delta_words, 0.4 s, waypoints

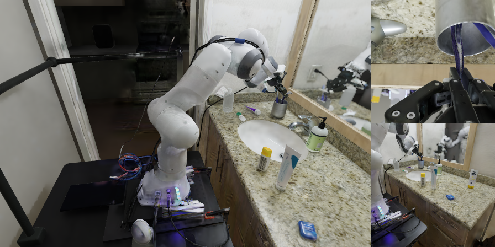R 607 468 1110, 70 72 -1, -1 3 100, 11. Camera 625, 0 52 86, 100 0 0

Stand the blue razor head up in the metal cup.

R left 7 down 38 near 1 tipaway 1 cw 1 close 11
